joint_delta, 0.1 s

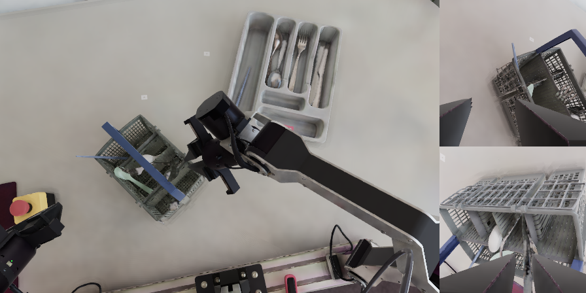R joints 41 98 76 -35 -24 109, 281 36 180, 12 60 -79, -85 -35 -39, 14. L joints 25 49 48 -56 26 0, 229 308 219, 64 -18 -75, 15 -92 35, 39. Camera 147 -1 762, 26 -5 -96, -19 -98 0

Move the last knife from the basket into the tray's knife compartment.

R515493493509502514502 L500500500500500500502
